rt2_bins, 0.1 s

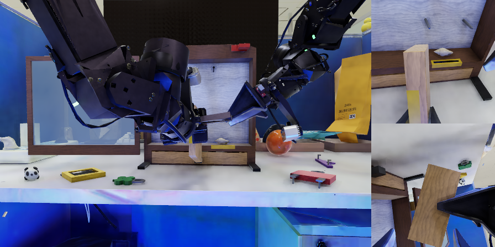R 440 -110 116, 17 79 -59, -94 31 15, 49. L 436 -34 92, 92 -32 -23, -29 -95 13, 13. Camera -39 -17 124, 100 0 -3, 0 -100 0

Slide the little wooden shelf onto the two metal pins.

0 128 113 126 105 111 146 148 129 126 129 134 123 126 255
